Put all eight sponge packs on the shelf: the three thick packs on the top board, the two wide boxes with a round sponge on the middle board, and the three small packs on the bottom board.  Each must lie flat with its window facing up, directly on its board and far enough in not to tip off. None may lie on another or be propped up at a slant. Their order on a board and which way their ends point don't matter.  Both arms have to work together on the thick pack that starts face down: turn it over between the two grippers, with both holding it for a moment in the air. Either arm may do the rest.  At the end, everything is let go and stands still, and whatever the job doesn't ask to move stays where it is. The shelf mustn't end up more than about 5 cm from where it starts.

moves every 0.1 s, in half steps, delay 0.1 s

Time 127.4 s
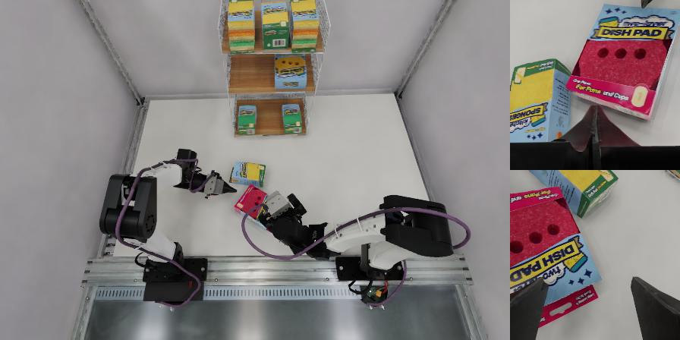C561 R512715335461533586583470548078 L478715349595532492482532407000

R509506475505500494500 L500504502
R510508479504502496500 L500504502
R510506481504502496500 L500504500
R508506481504502496500
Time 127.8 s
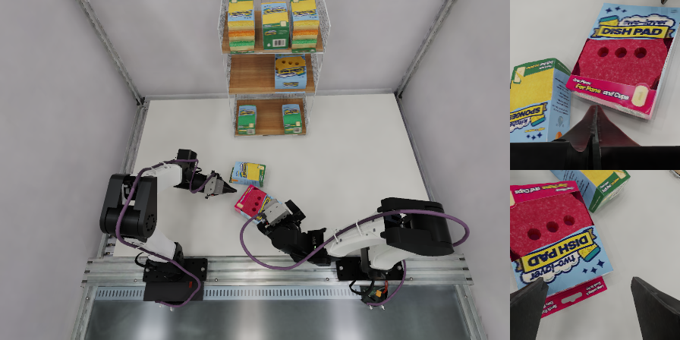C561 R511716331459532585580468550078 L478715349595532493482532407000

R508506483504502496500 L500504500
R510506483502502496500
R511504489
R511502493
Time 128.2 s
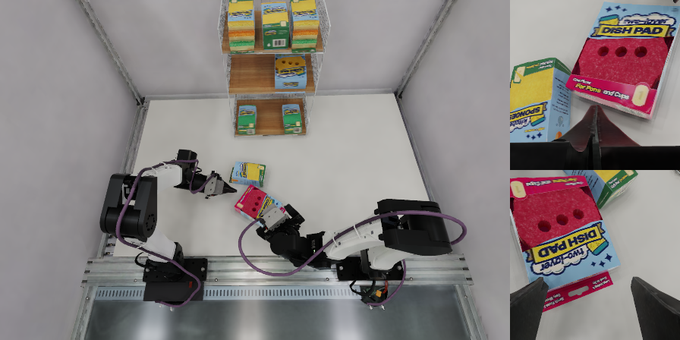C561 R510717329458533585579467552078 L478716350595532493482533407000

R512500497
R510498499504504500500
R510498499
R510498499
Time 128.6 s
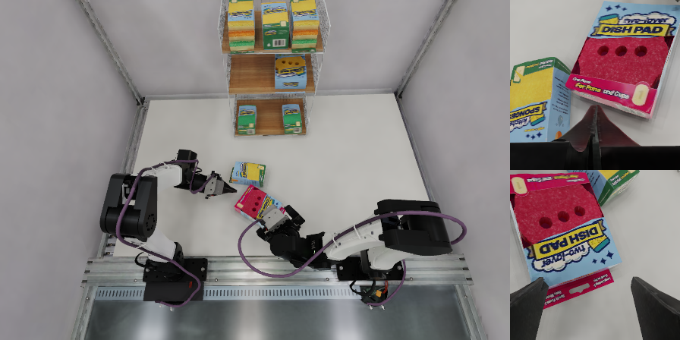C561 R510717329458533585579467552078 L478716349595532493482532407000

R508498499
R506496501
R502496500
hold
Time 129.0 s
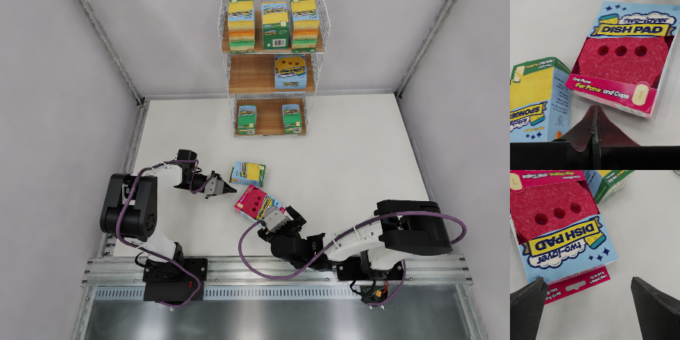C561 R512717328460532586579465550078 L478716349595532493482532407000

hold
R498496500
hold
hold
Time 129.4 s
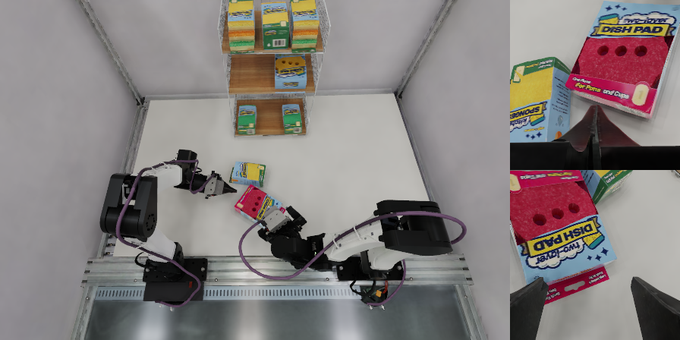C561 R512717328460532586579465550078 L478716349595532493482532407000

hold
R498498500500500502460
R498498500500500502460
R498498500500500502460
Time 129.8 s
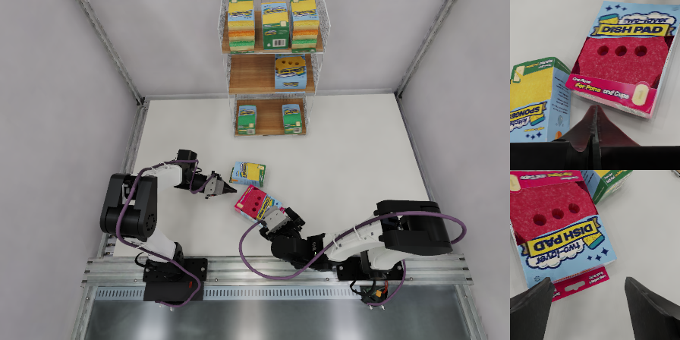C561 R512717328460532586580466550039 L478716349595532493482532407000

R500498500500500500460
R500500500500500500465
R500500500500500500484
hold
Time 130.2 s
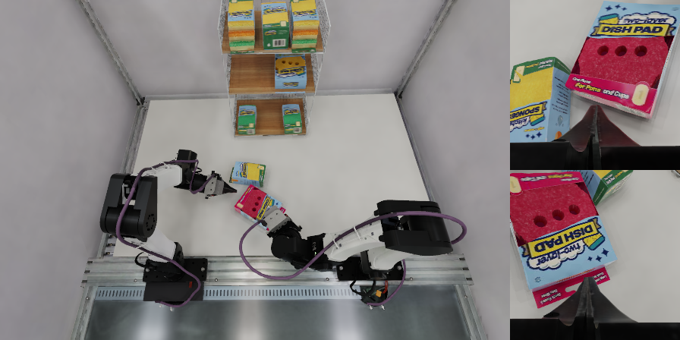C561 R512717328460531586580466550000 L478716349595532493482532407000

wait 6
R498530502 L504530496
R494558501 L507560495
R494568501 L509564495
R494558503 L508550503
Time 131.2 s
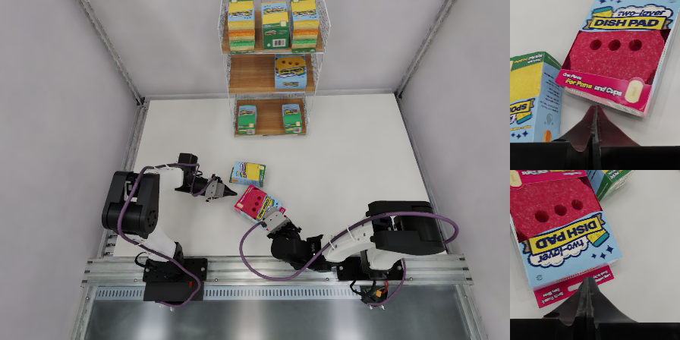C561 R512724328461533586579463550000 L477724347594532492483528406000

R487532505499502508500 L511530511510500499500
R477512510499502510500 L519514506510502497500
R474508515499502506500 L527508495506502499500
R472502519 L529498493506502499500
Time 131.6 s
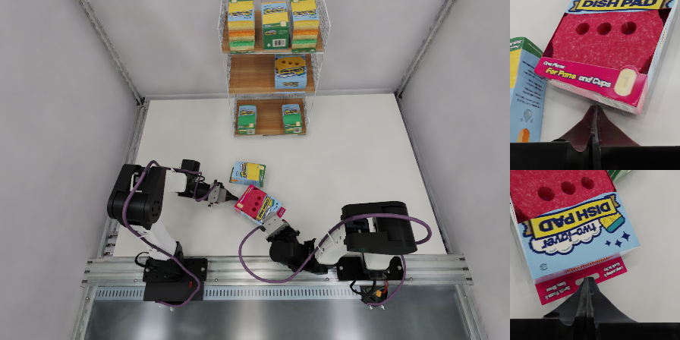C561 R511728328461532586579464550000 L479728347595532492482530406000

R466496518 L529494495
R472482515495496510500 L520474504498496500500
R474466513490494517500 L515454506488494499500
R477454512481492530500 L514442501472492499500
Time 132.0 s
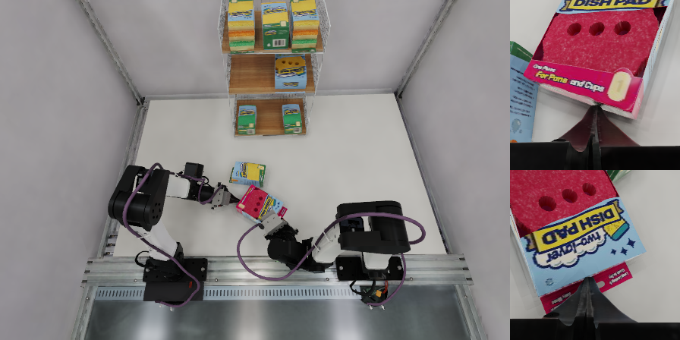C561 R511728331462532587581466548000 L481729346594534495484528405000

R477444510474488537500 L512434499460490498500
R479448506469486543500 L514430498450488497500
R480456502465482545500 L515430496446486498500
R480466500462480540500 L513432493444484496500
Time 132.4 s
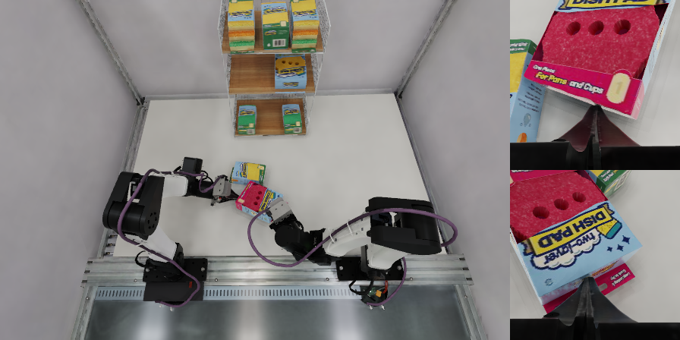C561 R512719334457532584586485549000 L480723347594535496492510401000

R480472496460476540500 L513430495444482496500
R478480496458474538500 L512436497444482494500
R477488491458472538500 L512440501446480494500
R475494489456470536500 L512446505448480494500
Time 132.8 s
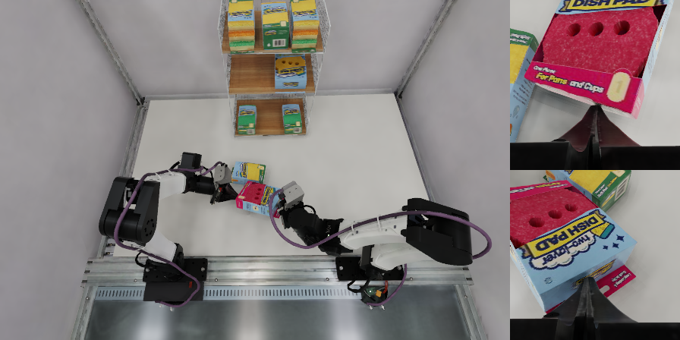C561 R514714338449536578585509552000 L480719346594535497503483402000

R475494485454470535500 L511446507450480493500
R475492485452470535500 L511446513452480493500
R475488485452472537500 L510446517454480493500
R475488485452474535500 L510448523456482493500
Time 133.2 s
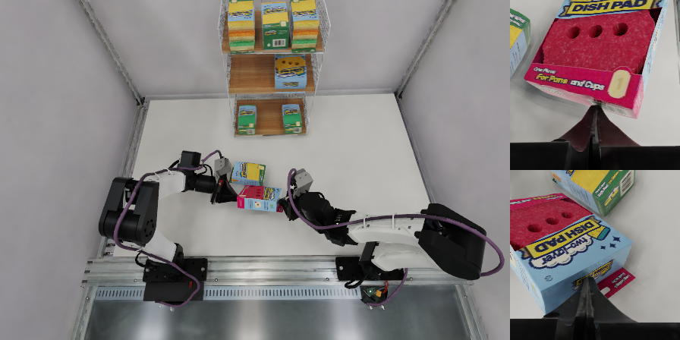C561 R515715340440542568580531551000 L480717345594535498514456411000

R473482487452478535500 L509450525456482493500
R473476491452482535500 L509456525452484495500
R472470497452488537500 L510464523448488494500
R472470499452492537500 L512470523446492494500
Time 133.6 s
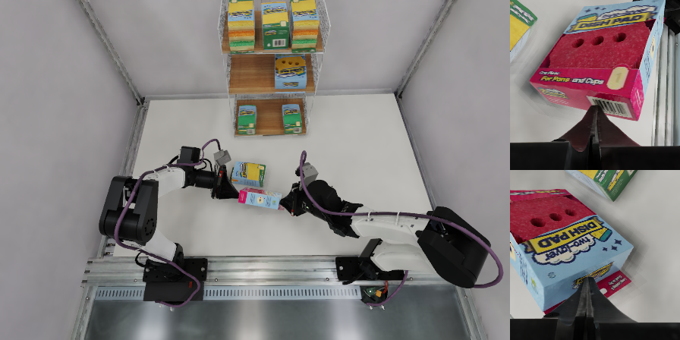C561 R516715341433548557574552543000 L481715347593535498522437425000

R474476499450496535500 L512470521446494494500
R478480500448498533500 L512470519446496494500
R480480502448500533500 L512468517448496494500
R481480504448502531500 L514468518449496493500
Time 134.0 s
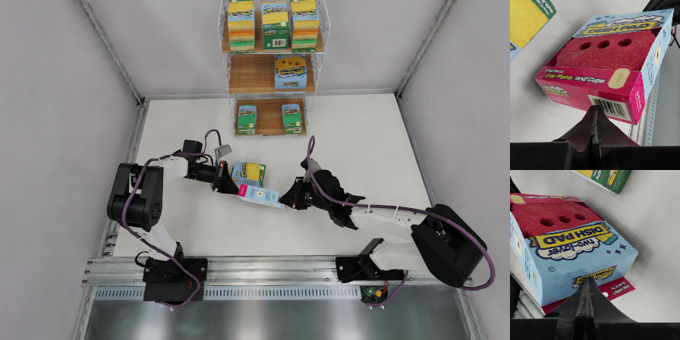C561 R515716342430551549568569524000 L481716351593537494528421446000

R483482506448504531500 L512470515446496494500
R483488506448506531500 L514476518446496494500
R485494508448508531500 L514482518446496494500
R485504508451508529500 L514494516446496494500
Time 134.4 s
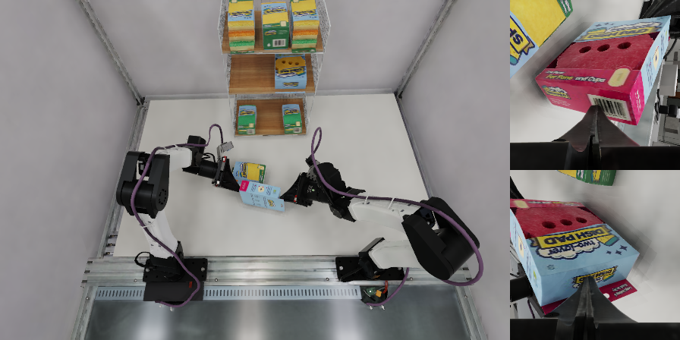C561 R516718343428556542561579500000 L482718353592538487532411469000

R485510512451508529500 L514502516448496496500
R480510514467504525500 L513506513462496494500
R480508514484500520500 L511508511479498494500
R483494510496496518500 L505494511491498491500
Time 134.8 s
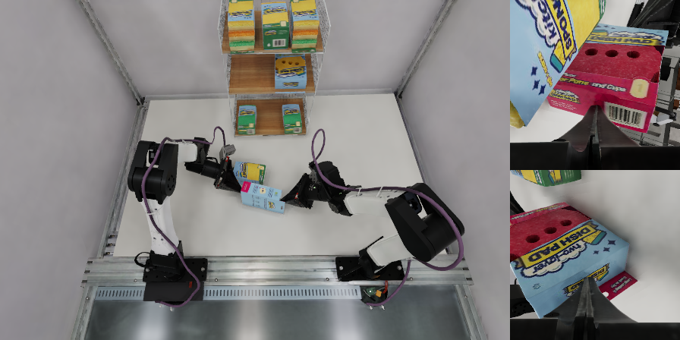C561 R517724343428560535556580477000 L482723354591536481535407491000

R489482507504494517500 L501486514499500490500
R504480500505494513500 L490480519501500490500
R517482494503492510500 L482478522503502490500
R517482490507490509500 L473468525521504488500
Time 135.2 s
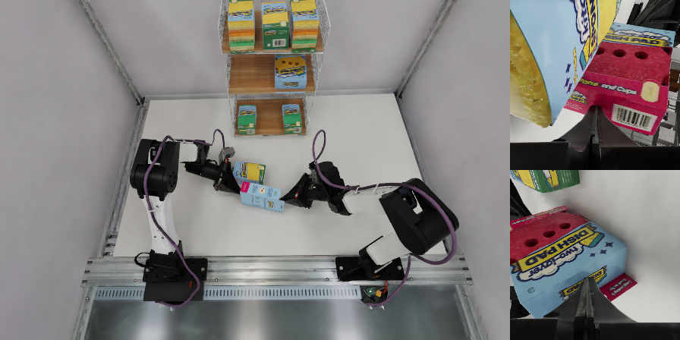C561 R517724344427558536553582476000 L481724354591535480535406494000

R515480490512488505500 L467462525538504486500
R508484485514484501500 L474444517550508483500
R507486487516482500500 L484428516558512480500
R508490483514482498500 L501400512565516479500
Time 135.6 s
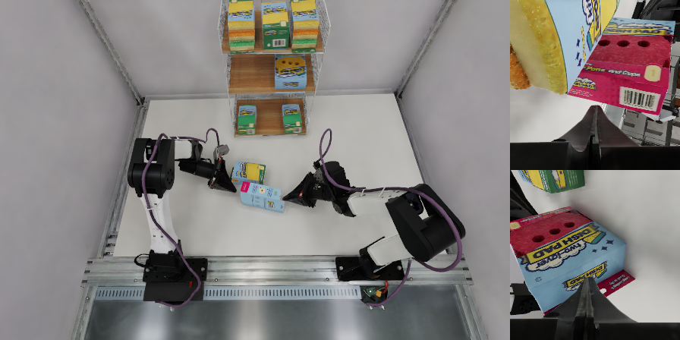C561 R519721345426555539552583482000 L475723355592535483532407481000

R510494483514484498500 L511378511567518477500
R508496483510486497500 L515392512552514479500
R508496485510486497500 L521390506551516477500
R509496487510486497500 L526392499551520475500
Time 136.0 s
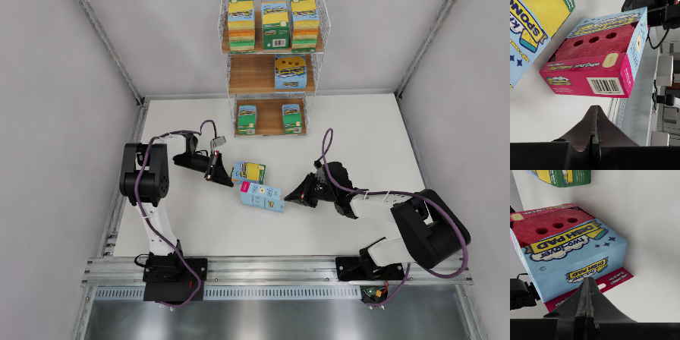C561 R520720344425554540554583488000 L475712357593534485525413457000

R511496487513486495500 L529388495555522474500
R514496485513484495500 L530382497561524472500
R512496483515484496500 L531390495561522472500
R514496485515484496500 L531400493561522472500
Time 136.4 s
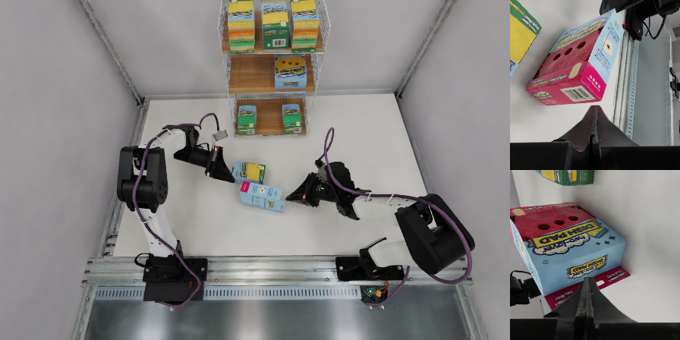C561 R522719344426553541556583495000 L478702356593531482513424436000

R512498483515484496500 L529416491561522472500
R512498485515484494500 L529426491561524470500
R510496483515484494500 L529440493563524471500
R512496483515484494500 L531450493563524471500
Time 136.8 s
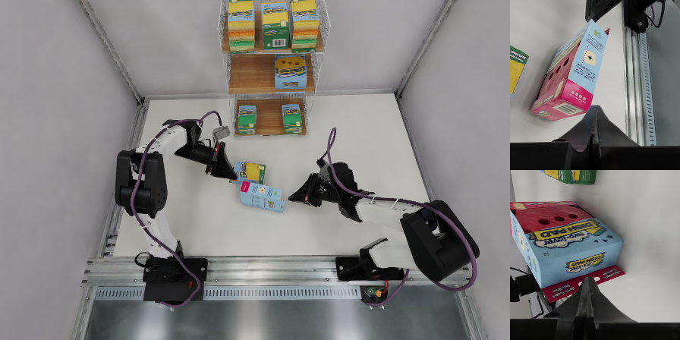C561 R524718343426552543558581503000 L481697354593528478499441419000

R514498485515486494500 L531462493565522471500
R514500485513486493500 L531470493565522471500
R512502485513486493500 L529480491563522471500
R511500487511486495500 L527488491557520472500
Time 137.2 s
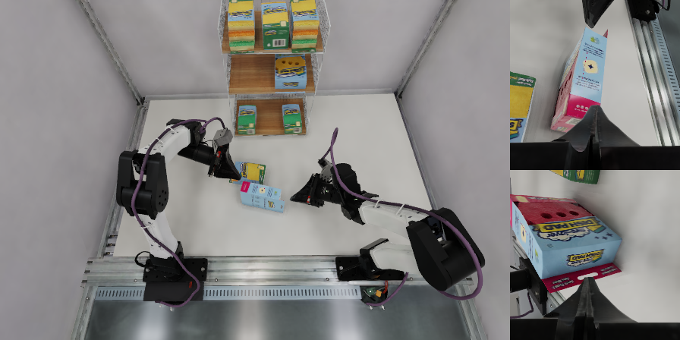C561 R525717343426550544560580510000 L484697353593527475486463408000

R509502487511486495500 L525492493549516475500
R507502489508488497500 L523490496543514476500
R505502487506486497500 L521490496537512478500
R505500487506488497500 L520488498534510480500
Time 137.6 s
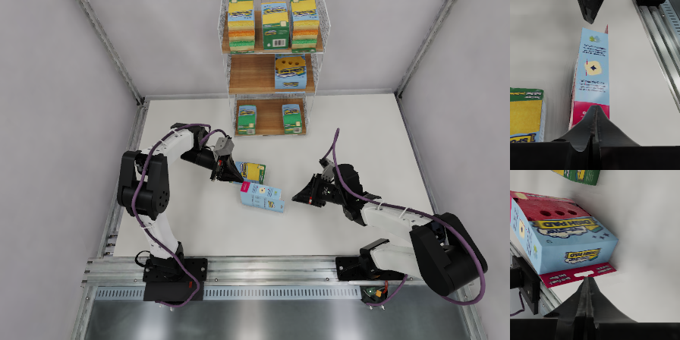C561 R527717343426550546561578514000 L485700352592526472477482404000

R505500487506488499500 L521492496530510481500
R503498486506488499500 L521494496528510481500
R503502488504488498500 L518488498524508482500
R501502488502488498500 L514486498516504486500
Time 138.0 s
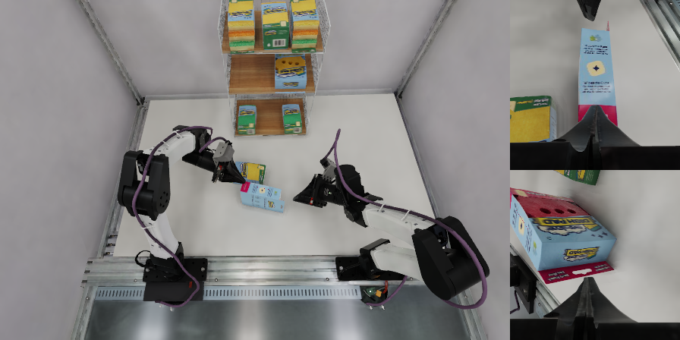C561 R527717342426549546562577517000 L486701352592526471472494404000

R499502488502490500500 L514484498509502487500
R499502488500490500500 L512480497505502488500
R499500490500490500500 L514478498505502488500
R499500494500494500500 L512476497505502488500
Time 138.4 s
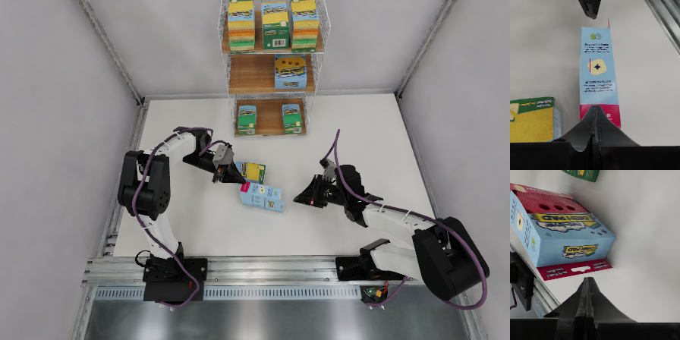C561 R528717342425550544562576519000 L487702352592525471471497404000

R498498496 L510478497503500490500
L506482499501500492500
L504486498
L502490498
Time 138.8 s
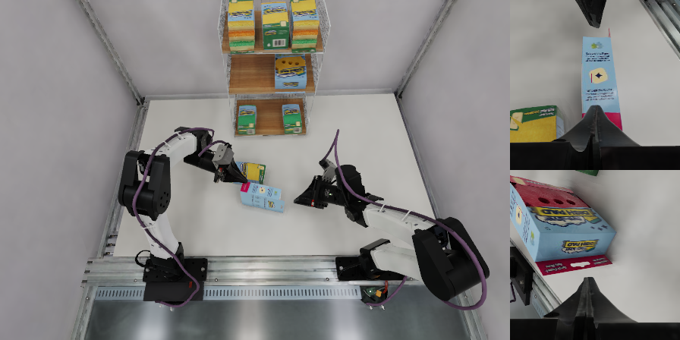C561 R528717341425550543562576520000 L488700352593522471471499404000

R498498504 L500492498
R500498504 L500494500
R500498504 L498496500
R500498504
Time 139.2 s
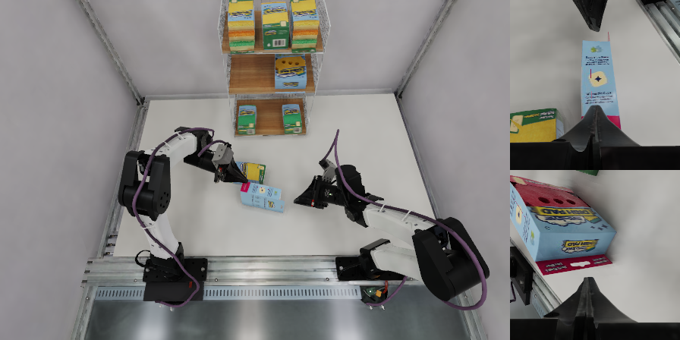C561 R528717341425550543562576520000 L488700351593521471471499404000

R500498504
R500498504
R500498504
R500498504 L500498504
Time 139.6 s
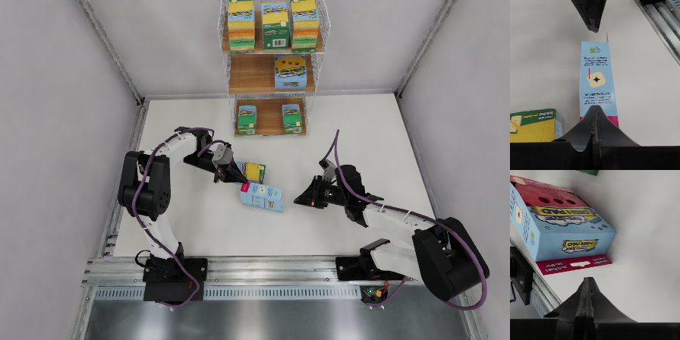C561 R528717341425550543562576520000 L488700351593521471470499404000

R500498504
R500498504 L500498504
R500498504
R500498504
R500498504
R500498504
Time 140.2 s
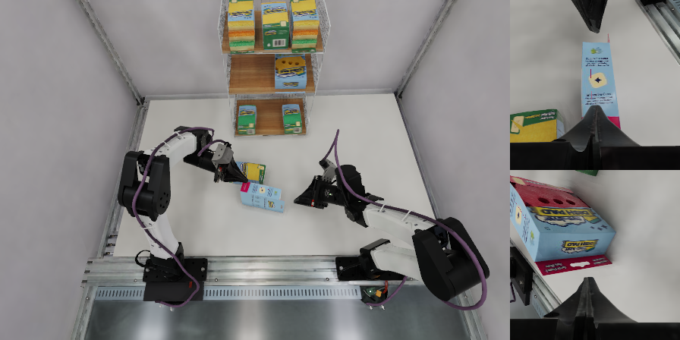C561 R528717341425550543562576520000 L488699351593521471470499404000

R500496504
R500498502 L500502500502500502540
L500502500500500502540
L500502500500500502540
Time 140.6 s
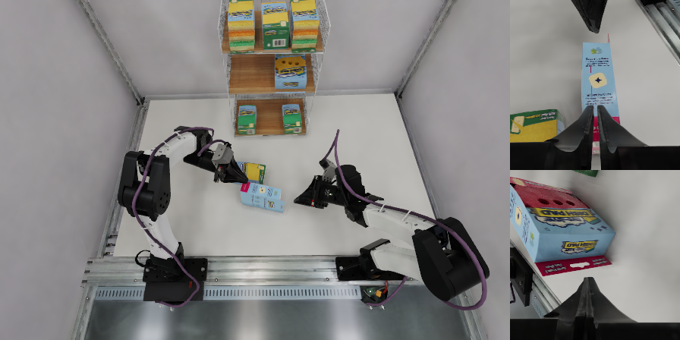C561 R528717341425550543562576520000 L488699351593521471470500404037

L500506502500500502540
L500506502500500502540
L500506502500500502531
L500506500500500502509
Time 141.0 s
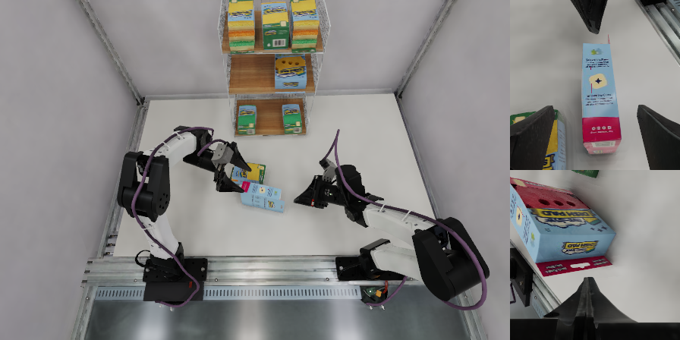C561 R528717341425550543562576520000 L488699351593521471471500404081

L500506500
L500506500
L498506498
L498504498
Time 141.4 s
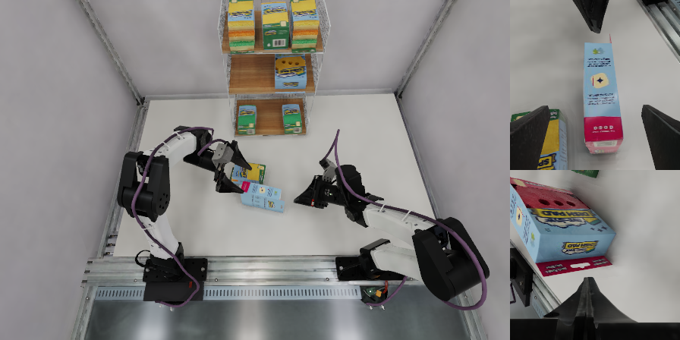C561 R528717341425550543562576520000 L488699352593521471471500404084

L498504498
L500502498
L500502498
hold
L499518494496492504500
L499532490491484509500
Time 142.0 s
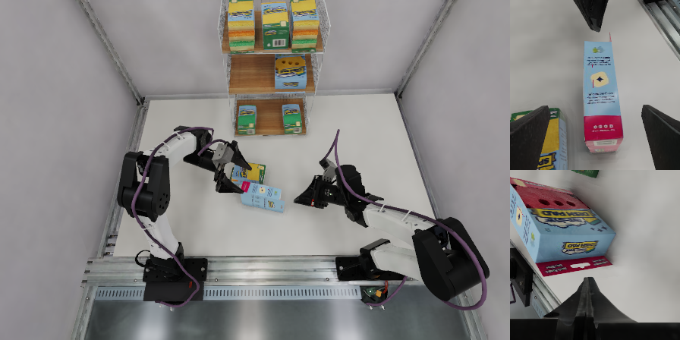C561 R528717341425550543562576520000 L488699352593522472471500404084

L497550488491486507500
L500550500498490504500
L503550512
L501544508
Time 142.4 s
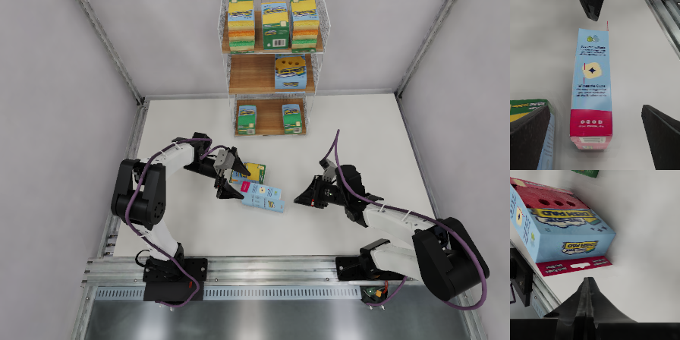C561 R528717341425550543562576520000 L488705350594524476476497403084

L500546502
L498544500
L498544498
L496542496494498501500
